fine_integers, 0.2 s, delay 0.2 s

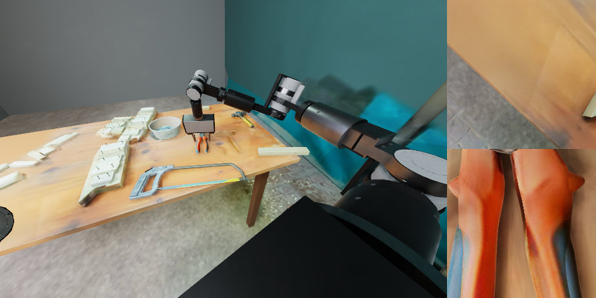R 721 -283 20, 30 -17 -94, -48 -88 0, 73. L 540 436 252, 58 1 -82, 47 -83 32, 74. Base. Head -34 38. Camera 123 -32 458, 66 -42 -62, -55 -84 0
72102,-28310,1955,29161,-7522,5189,7292,53957,43595,25190,27169,8430,8712,7400,0,0,0,-5868,6628

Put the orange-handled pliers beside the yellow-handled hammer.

72100,-28310,1967,29161,-7522,5190,3111,53961,43585,25191,27166,8437,8714,7400,0,0,-3,-5852,6621
